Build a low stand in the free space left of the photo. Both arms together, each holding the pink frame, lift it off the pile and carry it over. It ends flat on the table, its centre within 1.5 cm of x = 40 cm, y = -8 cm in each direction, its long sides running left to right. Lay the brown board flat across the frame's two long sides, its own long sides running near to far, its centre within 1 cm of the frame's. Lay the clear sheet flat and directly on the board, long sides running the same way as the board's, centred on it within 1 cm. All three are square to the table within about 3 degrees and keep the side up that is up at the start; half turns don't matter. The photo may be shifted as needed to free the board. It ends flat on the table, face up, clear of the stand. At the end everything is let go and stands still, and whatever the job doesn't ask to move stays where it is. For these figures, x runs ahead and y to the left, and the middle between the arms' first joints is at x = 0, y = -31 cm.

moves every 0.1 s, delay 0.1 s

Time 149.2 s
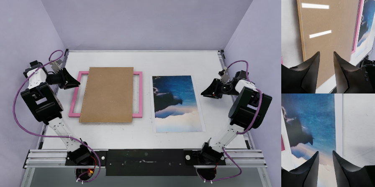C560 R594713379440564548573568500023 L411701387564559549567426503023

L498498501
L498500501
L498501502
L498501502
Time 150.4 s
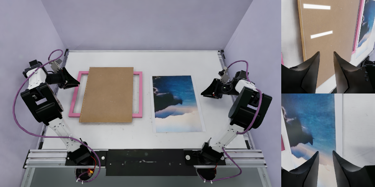C560 R594713379440564548573568500023 L410700387563560550568426503023

hold
hold
hold
hold
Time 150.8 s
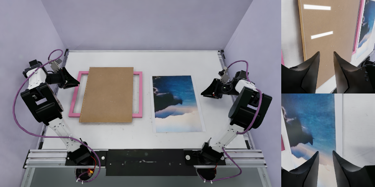C560 R594713379440564548573568500023 L410700388563560550568427503023

done
